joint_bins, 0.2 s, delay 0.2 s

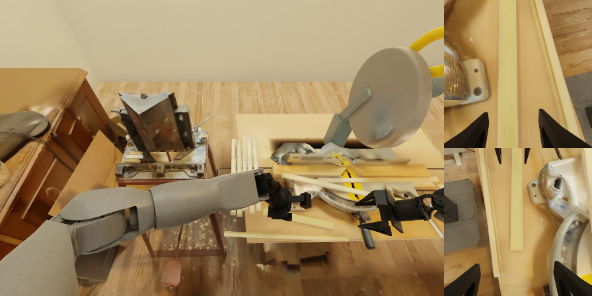R joints -14 -84 54 102 -33 3 42, 396 -377 146, 13 63 -76, 98 -20 0, 68. L joints 48 21 -89 -83 20 28 38, 430 -177 63, -13 -57 -81, -98 21 1, 46. Torso joints -192. Base. Head 0 56. Camera 163 63 823, 58 0 -81, 1 -100 1

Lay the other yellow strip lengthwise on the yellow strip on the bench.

128 128 128 128 128 128 128 197 128 144 136 102 128 134 129 199 128 128 128 128 128 128
